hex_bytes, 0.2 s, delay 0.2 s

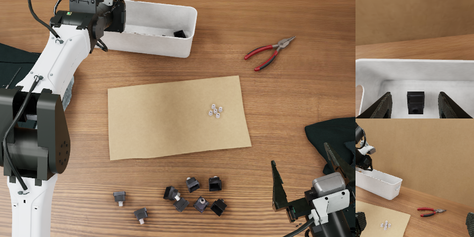R 191 671 235, -27 -8 96, 95 -17 26, 92. L -172 800 652, 9 68 72, 99 0 -13, 43. Camera 910, -2 91 42, 100 2 0

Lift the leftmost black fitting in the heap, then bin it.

79E73890E8577C18427487FD8366D6800803800852
